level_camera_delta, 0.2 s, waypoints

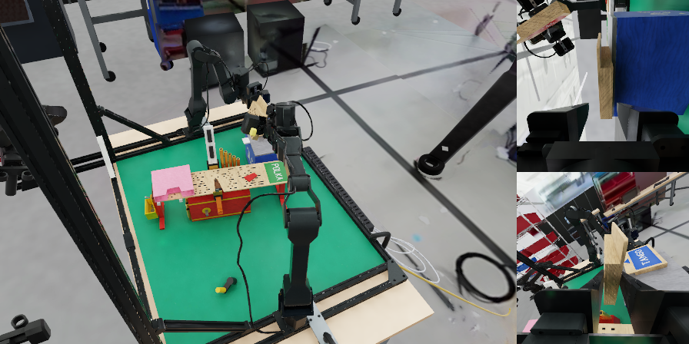R 9 757 966, -39 33 86, 87 44 23, 20. L 21 891 1207, 52 0 -86, 2 100 1, 36. Camera 1052, 0 71 70, 100 0 0

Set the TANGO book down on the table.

R500499500500499499480 L501503500499500502501
